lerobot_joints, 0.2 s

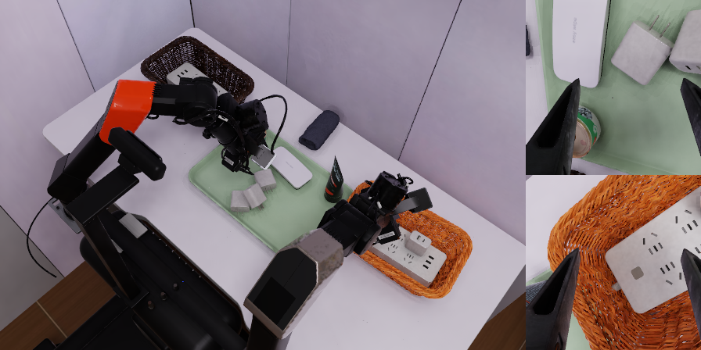R joints 0 98 -71 17 2 33, 413 -336 159, 72 -5 -70, -42 -82 -38, 62. L joints -48 128 -125 58 5 43, 330 -21 128, 37 -31 -88, -93 -2 -38, 62. Camera -163 -492 1115, 40 37 -84, 68 -74 0
{"right_j1.pos": 0.2, "right_j2.pos": 97.6, "right_j3.pos": -70.6, "right_j4.pos": 16.8, "right_j5.pos": 1.6, "right_j6.pos": 33.2, "right_grip.pos": 66, "left_j1.pos": -48.3, "left_j2.pos": 128.1, "left_j3.pos": -125.1, "left_j4.pos": 57.9, "left_j5.pos": 5.3, "left_j6.pos": 43.4, "left_grip.pos": 66}

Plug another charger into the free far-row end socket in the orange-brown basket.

{"right_j1.pos": 0.8, "right_j2.pos": 92.8, "right_j3.pos": -68.4, "right_j4.pos": 15.2, "right_j5.pos": 7.7, "right_j6.pos": 35.0, "right_grip.pos": 67, "left_j1.pos": -48.6, "left_j2.pos": 130.8, "left_j3.pos": -127.3, "left_j4.pos": 59.7, "left_j5.pos": 6.4, "left_j6.pos": 49.6, "left_grip.pos": 66}
